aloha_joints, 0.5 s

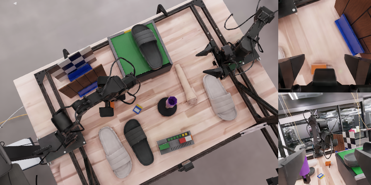R joints 26 0 1 15 38 3, 9 -233 260, 22 96 20, 96 -17 -21, 80. L joints 12 104 74 -82 -14 30, 92 235 115, 17 39 -90, 93 -36 1, 80. Camera -164 170 1386, 16 -9 -98, -45 -89 1
[0.208, 1.811, 1.294, -1.428, -0.246, 0.530, 1.00, 0.453, 0.003, 0.011, 0.256, 0.659, 0.053, 1.00]

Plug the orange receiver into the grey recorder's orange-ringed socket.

[0.113, 2.017, 1.332, -1.268, -0.206, 0.436, 1.00, 0.453, 0.003, 0.011, 0.256, 0.659, 0.053, 1.00]
